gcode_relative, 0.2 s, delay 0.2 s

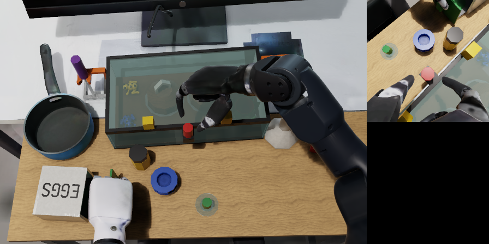R 469 -1 154, -37 33 -87, 68 73 -1, 38, tips 16 90 172, 17 143 187, 0 93 117, -19 97 120, -36 103 117. L 349 164 42, 33 20 -92, 94 -15 31, 18, tips -2 98 162, -2 138 174, 10 97 112, 24 100 112, 41 104 109. Camera 148 -4 874, 40 2 -91, -2 -100 -4

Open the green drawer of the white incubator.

T1 G91 G1 X0.0 Y0.0 Z0.0 A0.0 B0.0 C0.0 S44.6
T2 G91 G1 X0.2 Y-9.0 Z0.0 A0.0 B0.0 C0.0 S0.0
